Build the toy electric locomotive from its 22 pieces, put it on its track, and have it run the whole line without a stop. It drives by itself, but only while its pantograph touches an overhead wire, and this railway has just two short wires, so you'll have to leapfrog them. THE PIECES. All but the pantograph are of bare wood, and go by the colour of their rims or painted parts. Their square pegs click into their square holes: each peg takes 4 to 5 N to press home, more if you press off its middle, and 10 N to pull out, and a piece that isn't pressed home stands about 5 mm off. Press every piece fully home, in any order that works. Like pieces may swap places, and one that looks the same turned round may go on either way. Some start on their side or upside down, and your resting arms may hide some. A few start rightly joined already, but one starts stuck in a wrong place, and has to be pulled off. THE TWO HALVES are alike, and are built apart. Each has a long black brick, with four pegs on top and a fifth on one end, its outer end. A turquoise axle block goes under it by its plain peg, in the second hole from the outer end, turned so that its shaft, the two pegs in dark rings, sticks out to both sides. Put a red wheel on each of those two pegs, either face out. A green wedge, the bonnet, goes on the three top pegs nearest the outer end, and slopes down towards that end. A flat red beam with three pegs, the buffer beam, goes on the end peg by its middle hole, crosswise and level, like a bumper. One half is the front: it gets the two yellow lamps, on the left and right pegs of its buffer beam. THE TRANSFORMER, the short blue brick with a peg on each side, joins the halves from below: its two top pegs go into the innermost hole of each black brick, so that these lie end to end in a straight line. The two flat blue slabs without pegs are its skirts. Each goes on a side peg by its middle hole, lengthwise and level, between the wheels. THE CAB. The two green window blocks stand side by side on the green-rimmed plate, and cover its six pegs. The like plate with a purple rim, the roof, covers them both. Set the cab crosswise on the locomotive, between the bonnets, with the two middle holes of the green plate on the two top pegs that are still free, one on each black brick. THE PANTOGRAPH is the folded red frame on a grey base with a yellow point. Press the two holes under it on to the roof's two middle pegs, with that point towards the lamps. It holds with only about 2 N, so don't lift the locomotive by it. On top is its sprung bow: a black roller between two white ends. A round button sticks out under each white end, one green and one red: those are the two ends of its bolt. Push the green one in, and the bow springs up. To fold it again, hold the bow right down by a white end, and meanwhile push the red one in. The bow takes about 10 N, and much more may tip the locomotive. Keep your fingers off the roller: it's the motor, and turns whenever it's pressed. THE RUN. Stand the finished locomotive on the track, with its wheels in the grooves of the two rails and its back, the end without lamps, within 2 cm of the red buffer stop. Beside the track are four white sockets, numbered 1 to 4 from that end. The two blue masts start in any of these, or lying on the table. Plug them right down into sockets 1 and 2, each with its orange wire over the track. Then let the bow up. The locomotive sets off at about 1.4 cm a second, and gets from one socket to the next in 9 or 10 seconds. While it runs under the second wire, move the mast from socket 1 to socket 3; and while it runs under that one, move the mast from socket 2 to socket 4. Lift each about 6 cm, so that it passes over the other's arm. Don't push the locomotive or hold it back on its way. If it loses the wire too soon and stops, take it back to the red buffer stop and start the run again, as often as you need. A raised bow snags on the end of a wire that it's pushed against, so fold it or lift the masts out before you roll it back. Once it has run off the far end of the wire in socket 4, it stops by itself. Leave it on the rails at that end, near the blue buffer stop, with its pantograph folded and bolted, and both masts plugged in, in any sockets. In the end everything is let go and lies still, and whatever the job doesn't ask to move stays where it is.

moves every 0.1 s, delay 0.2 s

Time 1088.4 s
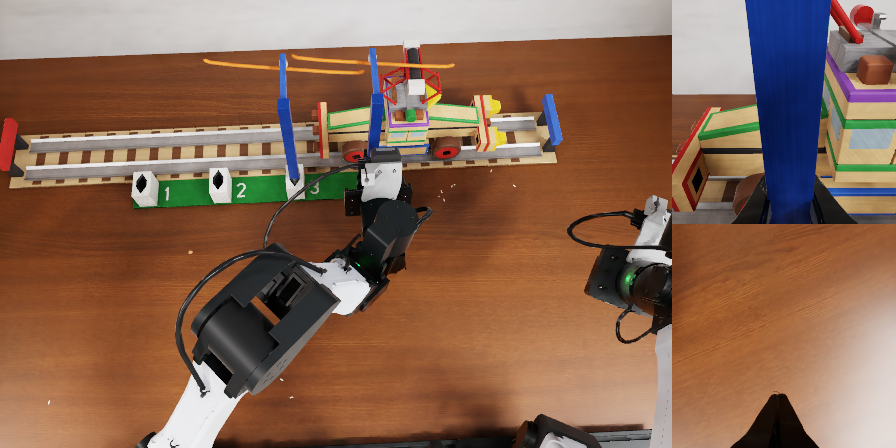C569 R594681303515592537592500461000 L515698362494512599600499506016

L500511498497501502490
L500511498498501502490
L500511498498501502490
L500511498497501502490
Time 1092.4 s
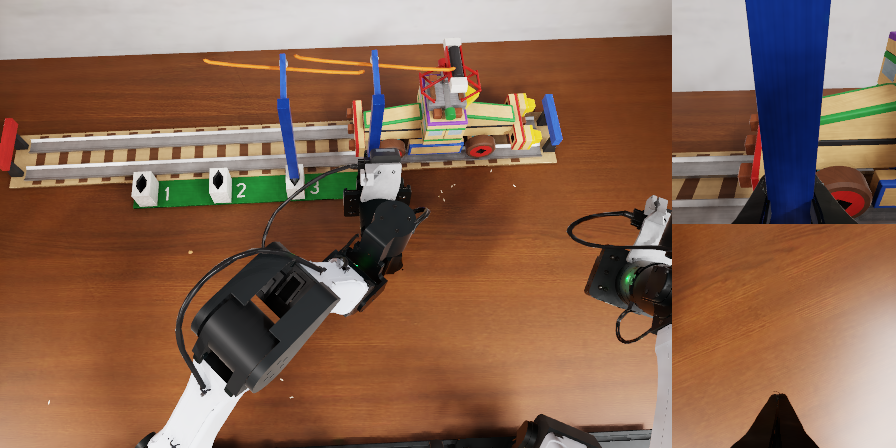C569 R594681303515592537592500461000 L515699362496513599600500504016

L498505498
L497505498
L497505498
L497505498
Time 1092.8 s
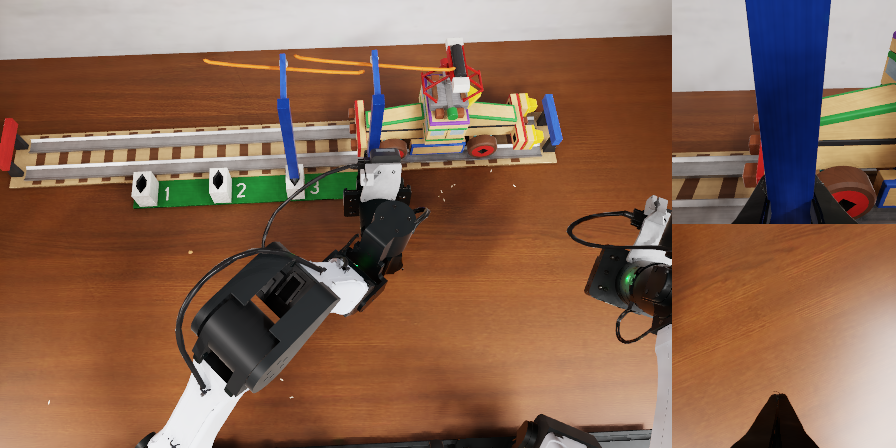C569 R594681303515592537592500461000 L515699362496513599600500504016

L497505498
L497505498
L497505498
L497504498
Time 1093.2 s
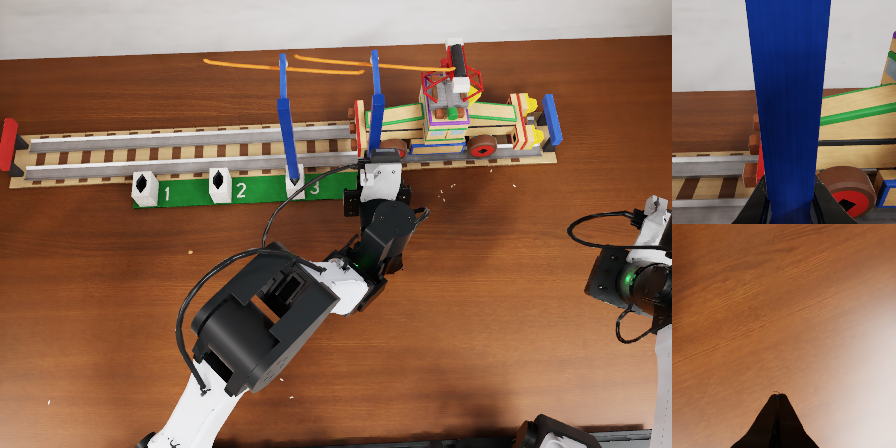C569 R594681303515592537592500461000 L515699362496513599600500504016

L497504499
L497504499
L497504499
L497504498
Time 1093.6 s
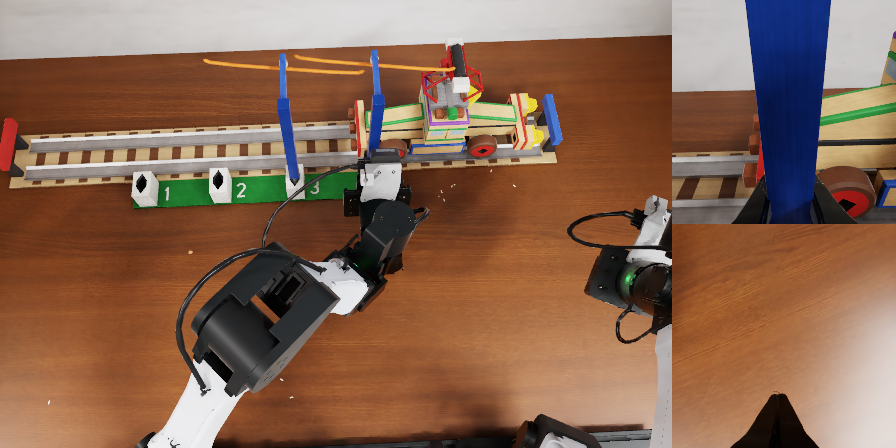C569 R594681303515592537592500461000 L515699362496513599600500504016

L497504498
L497504499
L497504498
L497504498
